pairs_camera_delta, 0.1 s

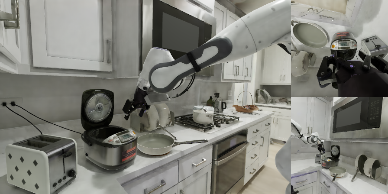R -59 102 692, -34 85 40, -70 6 -71, 87. Camera 440, 1 -100 -9

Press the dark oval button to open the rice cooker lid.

done
